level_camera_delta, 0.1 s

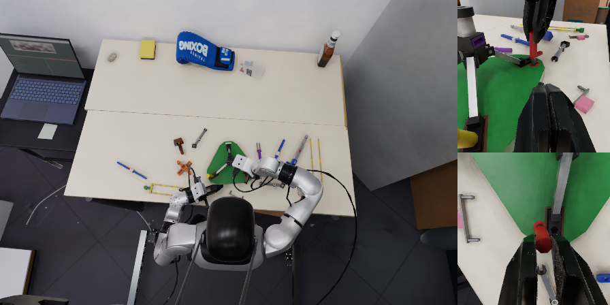R 92 1009 266, -23 96 13, 43 -1 90, 12. L -19 1019 216, 94 9 34, 34 -1 -94, 0. Camera 1079, 1 94 33, 100 -1 0

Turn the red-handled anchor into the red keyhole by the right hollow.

R500500500500500500488 L500500500
